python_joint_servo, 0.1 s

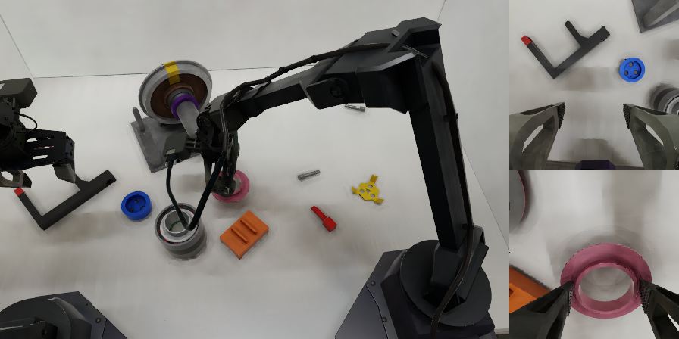R joints 43 32 12 -3 47 -32, 307 -1 53, -1 -1 -100, 98 -22 0, 57. L joints 1 -21 46 0 55 1, 259 294 204, 16 1 -99, -2 -100 -1, 67. Camera -119 -3 715, 56 -8 -83, -15 -99 -1
right.servo_j([0.751, 0.564, 0.204, -0.044, 0.826, -0.564])
right.gripper.move(0.057)
left.servo_j([0.021, -0.363, 0.802, 0.001, 0.958, 0.014])
left.gripper.move(0.067)

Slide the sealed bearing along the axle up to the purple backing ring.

right.servo_j([0.750, 0.547, 0.205, -0.040, 0.827, -0.566])
right.gripper.move(0.016)
left.gripper.move(0.068)
